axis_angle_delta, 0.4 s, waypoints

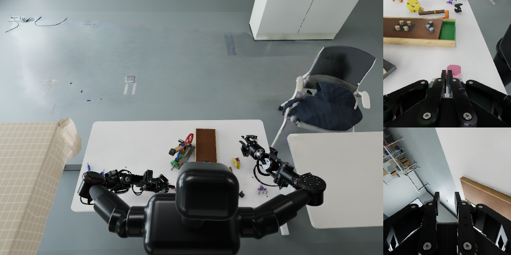R 496 -297 171, 80 32 -50, -59 30 -75, 28. L 248 106 40, 5 -86 -50, -100 -6 1, 5. Camera -134 13 1267, 54 -1 -84, 1 -100 2

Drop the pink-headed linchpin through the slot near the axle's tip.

right position: 0.0 0.1 0.2; rotation: 0.95 0.07 0.31 0.3; gripper: 2.7
left position: 0.2 0.1 1.4; rotation: -0.31 -0.57 0.76 0.4; gripper: 0.0
